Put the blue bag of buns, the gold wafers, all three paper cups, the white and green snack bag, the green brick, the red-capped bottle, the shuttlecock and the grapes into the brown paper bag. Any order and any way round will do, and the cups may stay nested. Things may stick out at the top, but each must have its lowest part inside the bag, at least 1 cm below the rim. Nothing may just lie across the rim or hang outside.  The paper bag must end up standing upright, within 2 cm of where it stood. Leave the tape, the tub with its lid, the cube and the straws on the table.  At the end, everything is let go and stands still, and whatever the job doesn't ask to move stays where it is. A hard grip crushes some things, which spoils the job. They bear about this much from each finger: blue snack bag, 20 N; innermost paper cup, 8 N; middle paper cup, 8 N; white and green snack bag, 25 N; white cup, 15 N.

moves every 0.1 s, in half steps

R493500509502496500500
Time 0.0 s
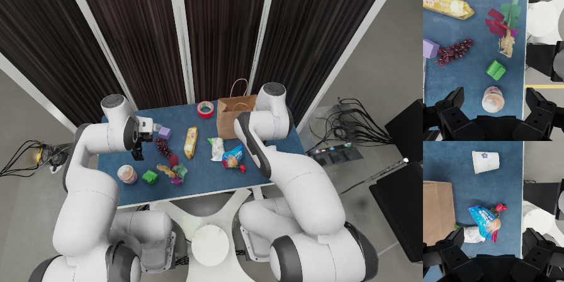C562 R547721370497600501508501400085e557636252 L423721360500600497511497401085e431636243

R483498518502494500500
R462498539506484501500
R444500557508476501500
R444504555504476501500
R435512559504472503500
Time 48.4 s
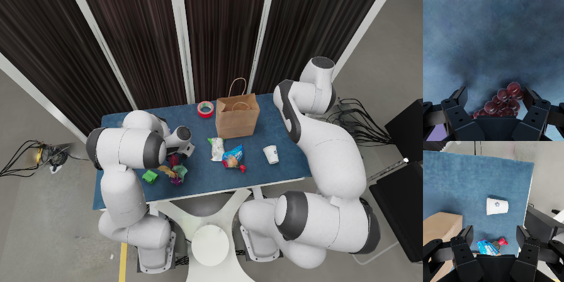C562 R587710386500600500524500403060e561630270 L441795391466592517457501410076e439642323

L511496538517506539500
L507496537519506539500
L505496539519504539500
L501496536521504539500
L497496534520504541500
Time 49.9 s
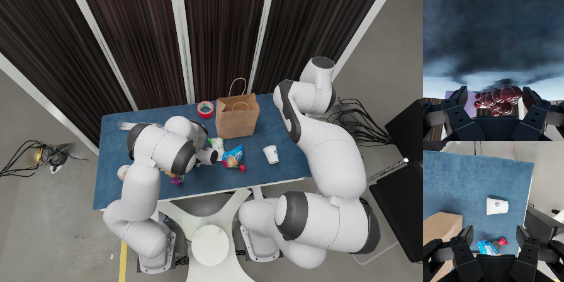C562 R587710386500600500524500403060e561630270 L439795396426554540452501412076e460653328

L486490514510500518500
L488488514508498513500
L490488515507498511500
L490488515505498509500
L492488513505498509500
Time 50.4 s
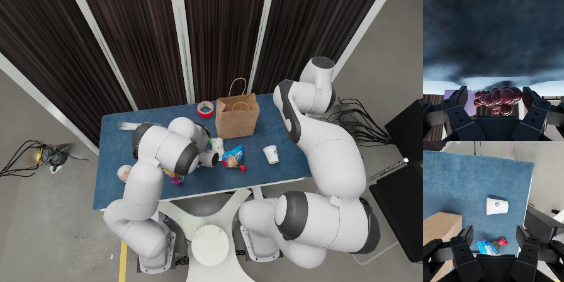C562 R587711386500600500524500403060e561630270 L438795396424550542452501412076e462654328

L492488511503498507500
L492488511503498507500
L494488511503498507500
L494488511503498507500
L495488509503498507500
L493488509503498507500
L493488509503498507500
L493488509503498507500
L493488509503498507500
L493488509503498507500
L495490507503500507500
L499494506
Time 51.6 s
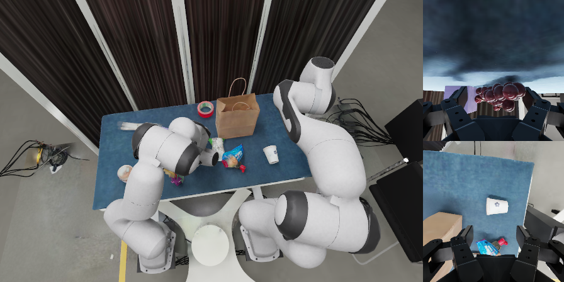C562 R587711386500600500524500403060e561630270 L437794397423547542453501412076e463655328

hold
hold
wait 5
L494500497
L489500494498502500500
L489500494
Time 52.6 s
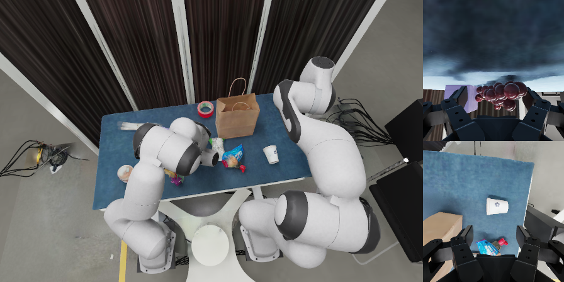C562 R587711386500600500524500403060e561630270 L436793398422546543453501412076e463655328

L485500492
L483500490498506498500
L481502489498506498500
L482502487498506498500
L486502486499506496500
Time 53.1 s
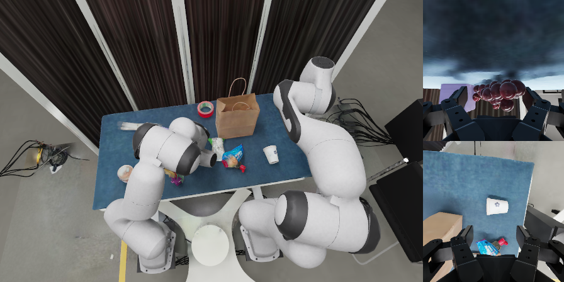C562 R587711386500600500524500403060e561630270 L434793398422544544451500413076e463655329

L492502487499504496500
L496502487499504494500
L498502488499504494500
L497502490499504494500
L497500490497502493500
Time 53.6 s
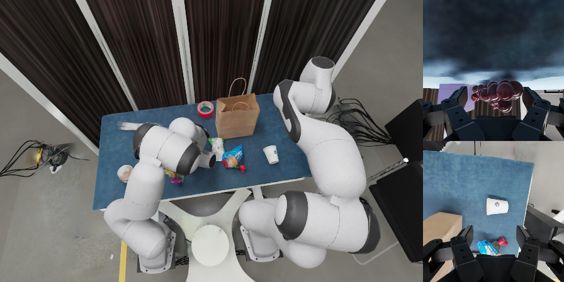C562 R587711386500600500524500403060e561630270 L433793398422544545450501413076e463655329

L497500490497502493500
L499500490497502493500
L499500490497502493500
L499500490497502495500
L499500490497502495500
L499500490497502495500
L499500490497502495500
L499500490497502495500
L497498490
L497496492
L497494495
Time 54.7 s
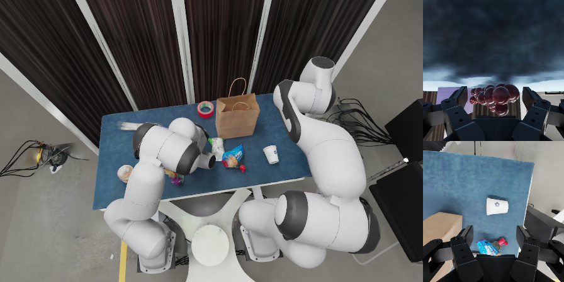C562 R587711386500600500524500403060e561630270 L433795396423546544450500413076e463655329

L498492498
L498490500
L498490500
L498490500501500496460
L498490498501500496460
L498490498501500496460
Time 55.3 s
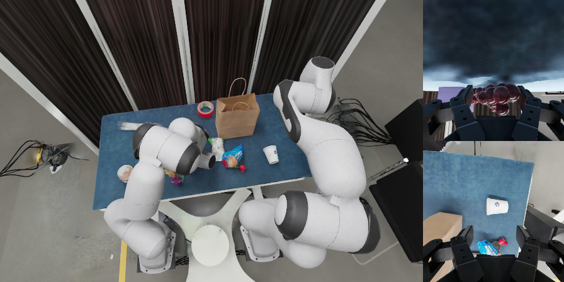C562 R587711386500600500524500403060e561630270 L433794397423546545450500414053e463655328

L497492495501500496467
L495496495500500498482
L495496495500500498486
L497496495500500498486
L497496495500500498486
L497496495
L497496495
L497496495
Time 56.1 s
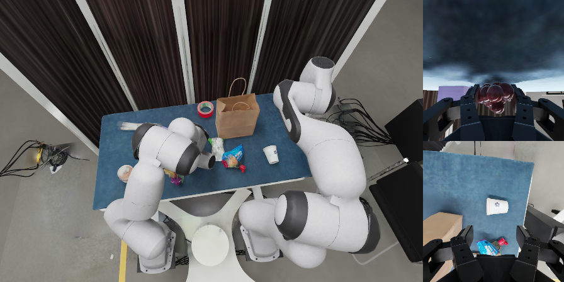C562 R587711386500600500524500403060e561630270 L433794397423546545449500414042e463654328

L497496495
L500486498
L506476501
L515450506
L523426509
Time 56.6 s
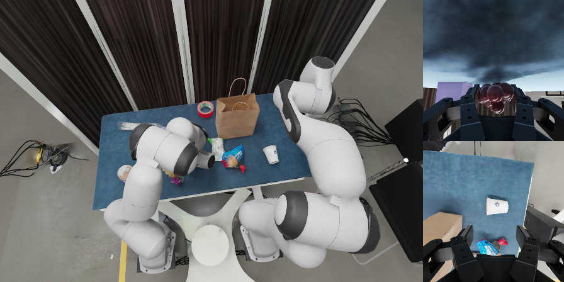C562 R587711386500600500524500403060e561630270 L433791397424546546449502414042e461652326

L529404510
L531390508496498501490
L542384504488500498490
L552386501478502495490
L561390500471506492490
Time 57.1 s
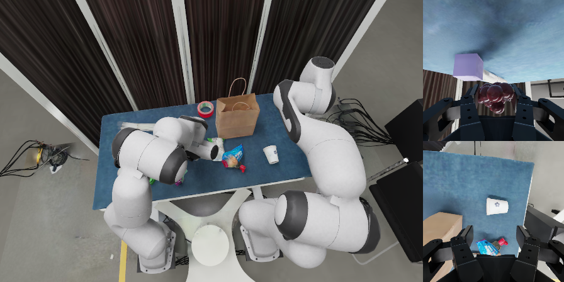C562 R587711386500600500524500403060e561630270 L440774401427550546447500415042e453642316

L566394503465508489490
L570402506464510485490
L572408508462512483490
L573412514462514481490
L576416519462516481490
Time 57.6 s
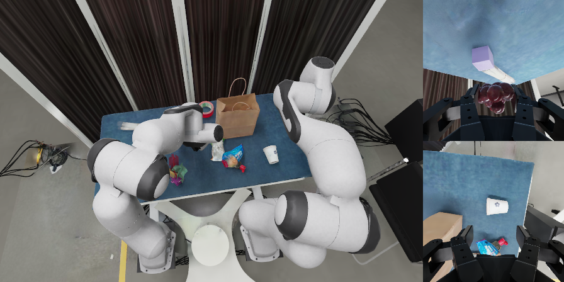C562 R587711386500600500524500403060e561630270 L452755402436566539440488421042e444634304

L580418521462516481490
L582418522462518481490
L586420522465520479490
L586420520465520479490
L586418520465520479490
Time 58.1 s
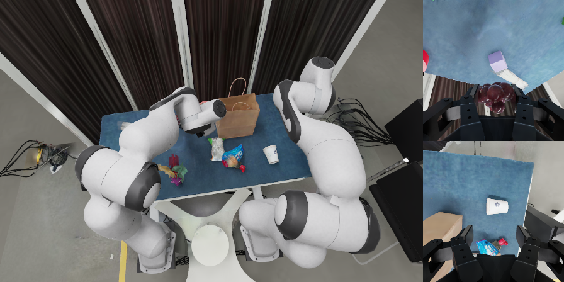C562 R587711386500600500524500403060e561630270 L465739406450581532428483432042e440631298

L586418518464520481490
L590416519465522479490
L594416517463524479490
L598418518463526477490
L602420519463528475490
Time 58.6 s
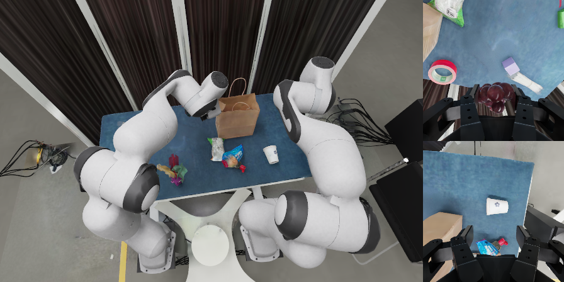C562 R587711386500600500524500403060e561630270 L478721410466591523417483446042e440631297

L608424521463528473490
L613430526463530473490
L621440531464532471490
L626446534464534469490
L628458534466534469490
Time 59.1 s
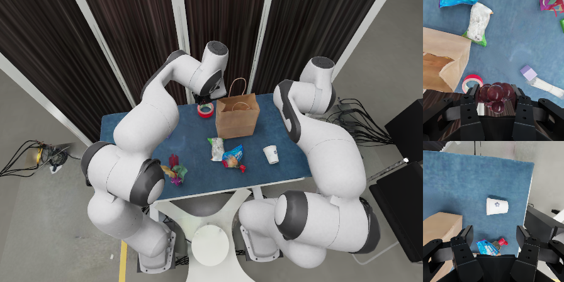C562 R587711386500600500524500403060e561630270 L493705413486598511407491463042e443633302

L628466534468534467490
L607482527473526474490
L609490528476528472490
L616492524474530470490
L600496518477526475490
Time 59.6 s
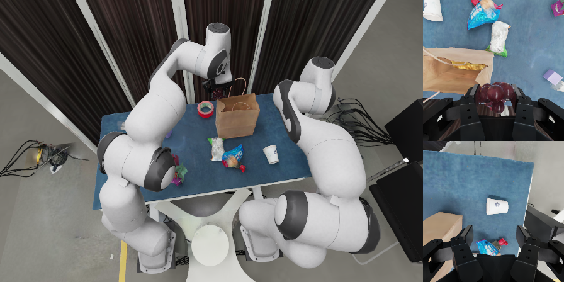C562 R587711386500600500524500403060e561630270 L507700418501600501403501477042e448638312

L606500521478528473490
L614506522478530469490
L597508516480526473490
L596516518482526473490
L593518515482526471490
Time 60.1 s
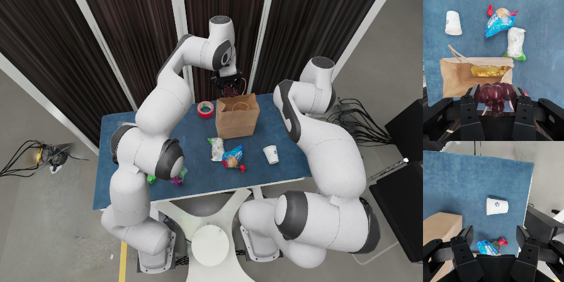C562 R587711386500600500524500403060e561630270 L518700422513599494402512487042e452644322

L585516510484524473490
L579516509485522476490
L574516506487520478490
L570514502487518478490
L563512499487516480490
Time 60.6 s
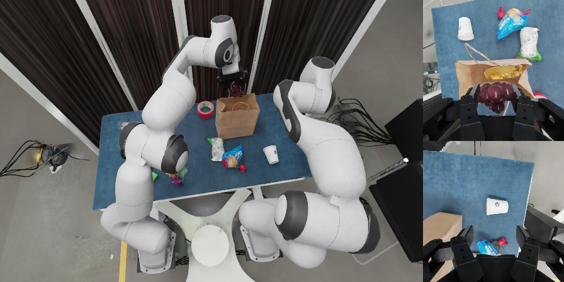C562 R587711386500600500524500403060e561630270 L526702425521597489402520493042e455650328

L557510496488516482490
L553510495488516482490
L553510495488516482490
L553510495488516482490
L551510495488516484490
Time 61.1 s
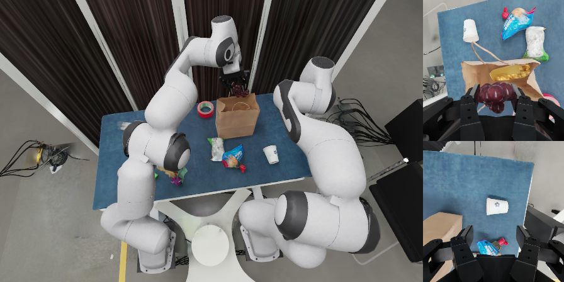C562 R587711386500600500524500403060e561630270 L529704426524596487403524496042e456653331

L549510493488514484490
L546508492490514484490
L542506490490512486490
L538504489492512487490
L538502487492512487490
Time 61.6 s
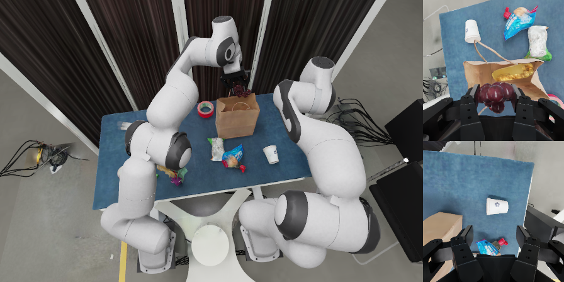C562 R587711386500600500524500403060e561630270 L531704427525596486403525497042e456655332

L536502487492512487490
L536504487491510489490
L536504487491510489490
L536504487491510489490
L536504487491510489490
L536504487491510489490
L536504487491510489490
L532504490491510489490
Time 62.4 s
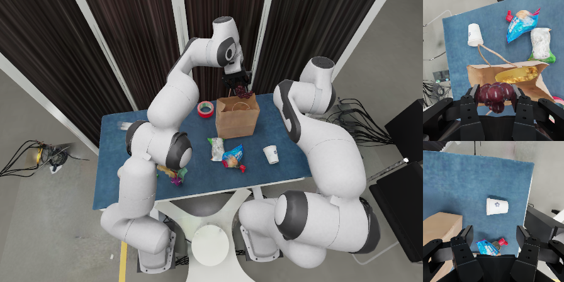C562 R587711386500600500524500403060e561630270 L533705425527595483404528499042e457655333

L522500499495506493490
L512498504499504496490
L506494503
L502492500
L502490498
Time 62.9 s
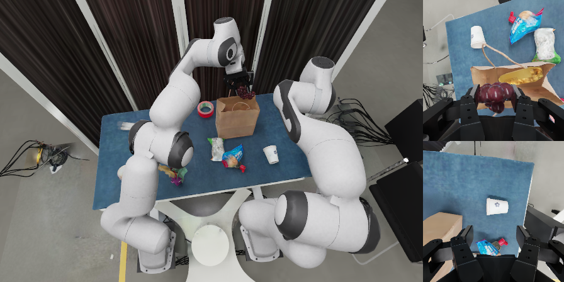C562 R587711386500600500524500403060e561630270 L535706425529594481404529501042e458658335

L500492498
L502492498
L503494496
L503494496
L503494496
L500494498
L500494498
L500506498498502500490
L502516498498502502490
L502546500497506508490
L504572503496510514490
L503562505498508512490
L505572509500512514490
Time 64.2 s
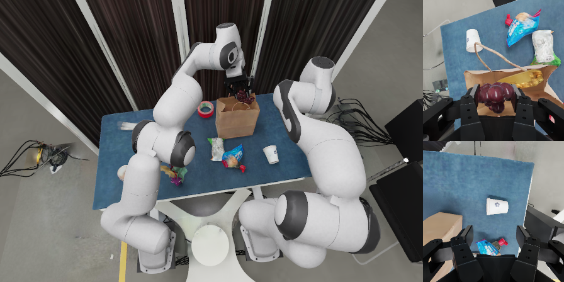C562 R587711386500600500524500403060e561630270 L536714424526594476404527503042e459662337

L503578510504514517490
L501560508504512515490
L501568506506514515490
L501574506506516513490
L499558508507514511490
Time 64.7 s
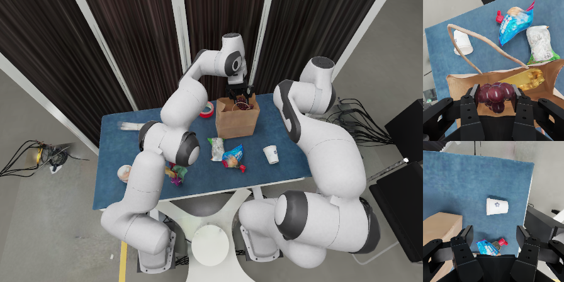C562 R587711386500600500524500403060e561630270 L536728424519594473403522510042e462668340

L503564508509512509490
L505572511511512508490
L505578509514512504490
L504584503514510504490
L500580498514508502490
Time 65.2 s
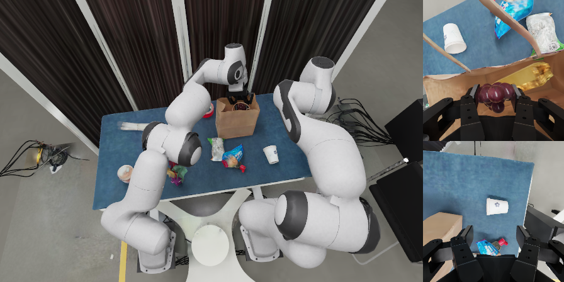C562 R587711386500600500524500403060e561630270 L538741426518595474404523516042e464671341

L497570493514506502490
L493544493512504504490
L491534491512504504490
L491524491512502502490
L491520491512502502490
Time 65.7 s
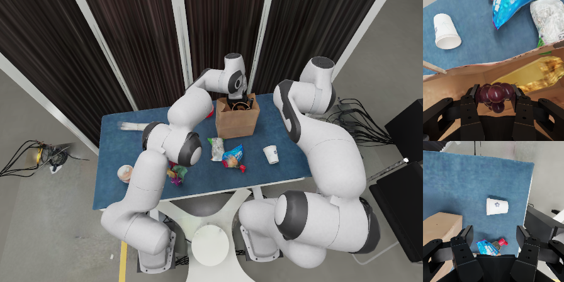C562 R587711386500600500524500403060e561630270 L540752426520595478405524517042e464671341

L490518486510502501490
L488514484510502501490
L490512484510502501490
L490510484508502499490
L490506486508502499490
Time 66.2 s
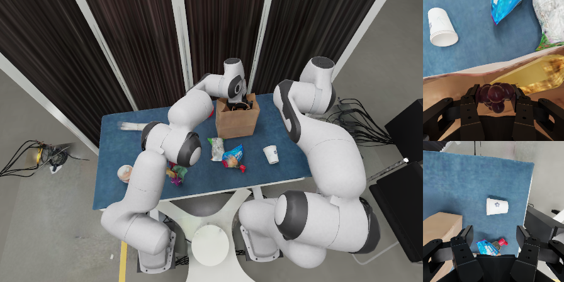C562 R587711386500600500524500403060e561630270 L540756426521596480405525518042e463669340

L490506486506502499490
L490508486506502499490
L490506486506502501490
L490502486
L490498486
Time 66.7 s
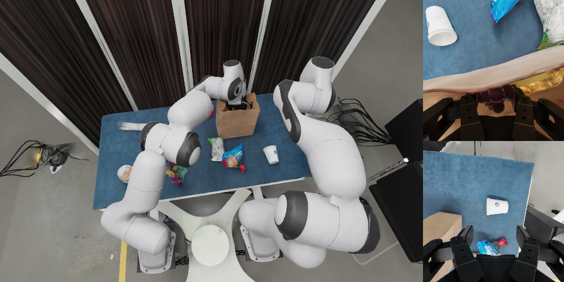C562 R587711386500600500524500403060e561630270 L540758426522596481405525518042e463668340

L488496488
L488496488
L488496488
L488498488
L490500488
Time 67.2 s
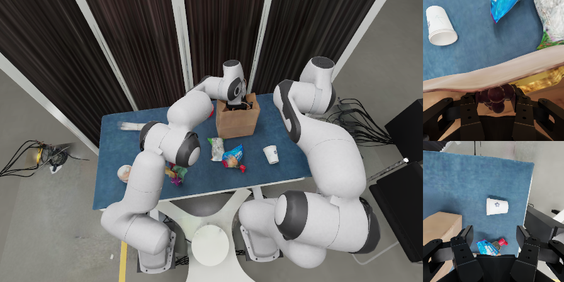C562 R587711386500600500524500403060e561630270 L540757426522596483405526519042e463667339

L490502488
L490502488
L490502488
L490502488
L490502488
L490502488
L491502491
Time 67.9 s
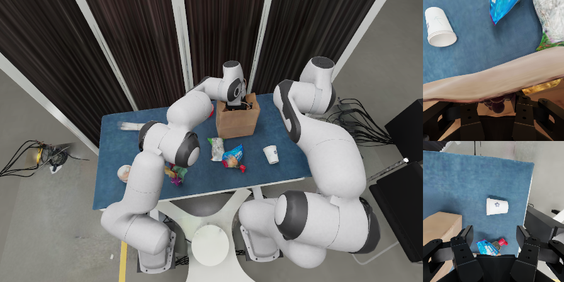C562 R587711386500600500524500403060e561630270 L539757425522596483405525519042e462666339

L493500495
L494500499
L496502501
L496502501502500502522
L497502504500500502522
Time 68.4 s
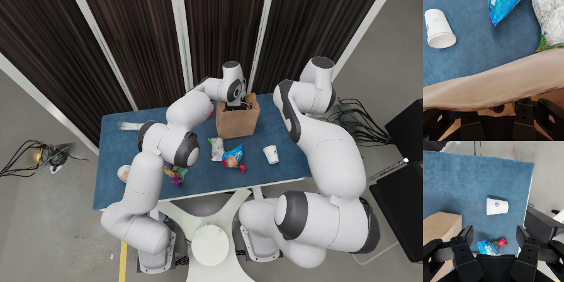C562 R587711386500600500524500403060e561630270 L539757424522596483405525519042e462665338

L497502504500500502522
L497502504500500502514
L497502504
L497502504
L497502504
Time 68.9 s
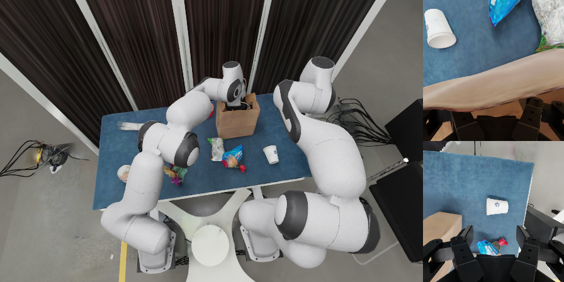C562 R587711386500600500524500403060e561630270 L539757424522596483405525519064e462665338

L497502504
hold
hold
hold
hold
L500490502
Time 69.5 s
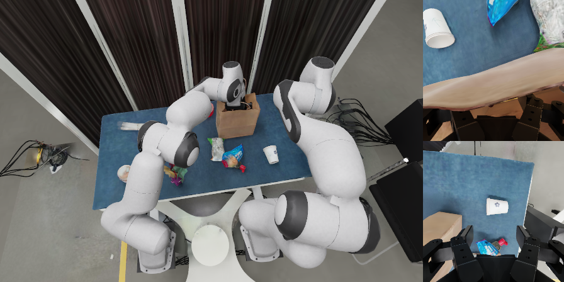C562 R587711386500600500524500403060e561630270 L538757424521596483405524520064e462665338

L497480504
L495458507
L490438511
L484412514
L480394515
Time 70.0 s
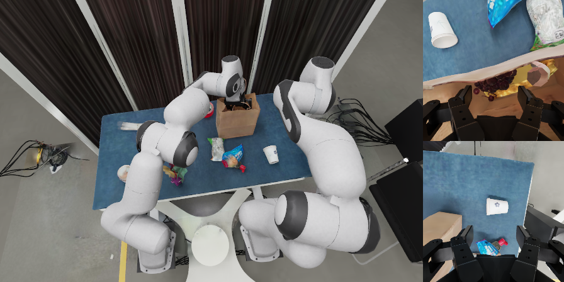C562 R587711386500600500524500403060e561630270 L537749426521596483405524520064e461664338

L480380515
L482374514
L491370509
L499370506502496500500
L512404514508488501500
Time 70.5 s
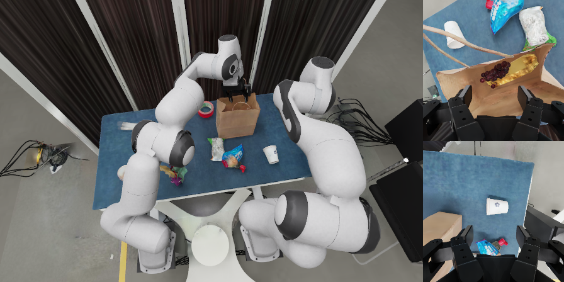C562 R587711386500600500524500403060e561630270 L533725429521596484405524520064e459661337

L523440523516478500500
L530478529520470501500
L534502531524466503500
L528512518518474503500
L520512513518476505500
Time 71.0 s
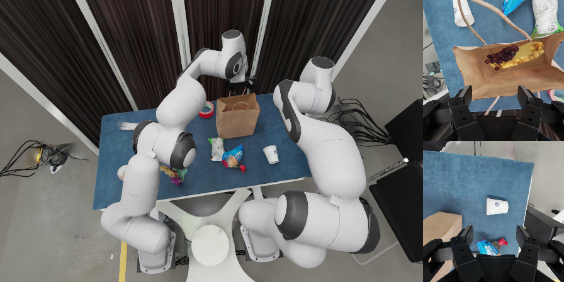C562 R587711386500600500524500403060e561630270 L538721435522597498403522507064e460659335

L512508512518476505500
L506502513516478504500
L505500509514480502500
L503500508514482502500
L503500508514482502500
